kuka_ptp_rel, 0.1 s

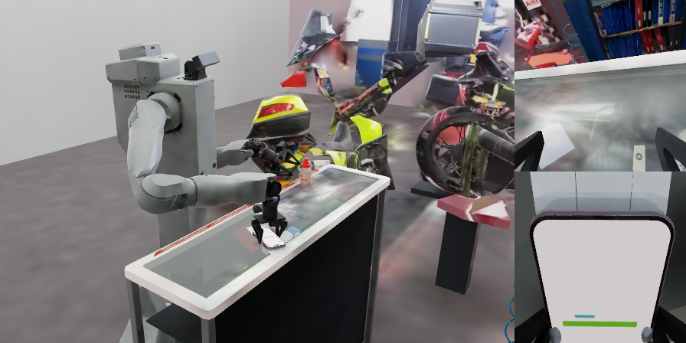R joints -56 -56 78 109 23 -7 83, 485 -205 13, -2 -3 -100, 70 72 -3, 75. L joints -25 16 0 -139 -4 46 1, 450 247 138, 93 1 -36, -11 -95 -30, 89. Camera 973 -1649 837, -33 88 -34, 94 35 0

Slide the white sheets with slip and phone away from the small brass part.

R: PTP_REL {A1 -0.73, A2 -1.96, A3 1.35, A4 1.17, A5 -0.53, A6 0.72, A7 -0.77}
R: GRIP(71.6)
